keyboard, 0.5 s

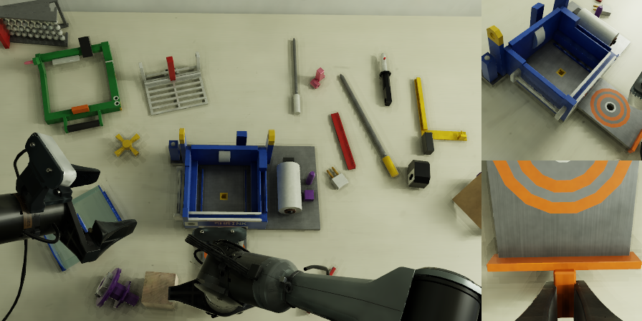R 5 819 127, 1 100 0, 100 -1 1, 12. L -159 649 232, 68 62 39, 61 -18 -78, 98. Camera 849, 3 91 42, 100 -4 0

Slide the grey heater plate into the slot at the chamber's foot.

R> a1 w13 j1 x5
